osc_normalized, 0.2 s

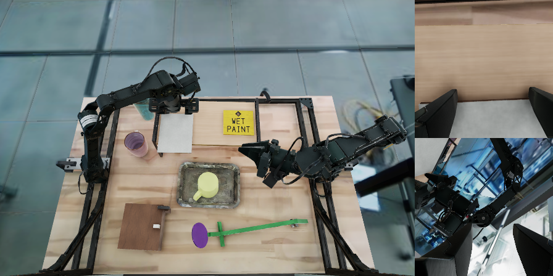R -25 -105 378, 37 91 -18, -59 38 71, 34. L 224 124 162, 22 1 -98, -1 -100 -1, 63. Camera -300 -7 1038, 42 1 -91, 0 -100 -1

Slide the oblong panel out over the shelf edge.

[0.000, 0.000, 0.000, 0.000, 0.000, 0.000, 0.13, -0.050, 0.000, -0.001, 0.000, 0.000, 0.000, -0.59]
